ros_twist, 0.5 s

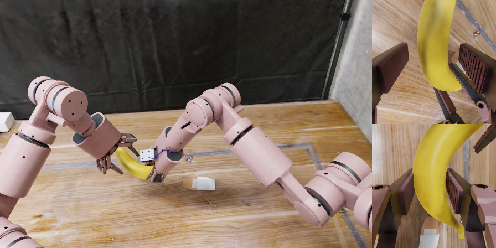R 539 32 130, 35 37 -86, 93 0 37, 33. L 561 91 151, 26 -32 -91, 55 -73 41, 57. Camera -18 -33 768, 76 -5 -65, -9 -100 -2

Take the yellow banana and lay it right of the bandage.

right_twist: {linear: {x: 0.000, y: 0.000, z: 0.000}, angular: {x: 0.00, y: 0.00, z: 0.00}}
right_gripper: {position: 0.000}
left_twist: {linear: {x: -0.010, y: 0.016, z: 0.046}, angular: {x: 0.00, y: 0.00, z: 0.00}}
left_gripper: {position: 0.058}
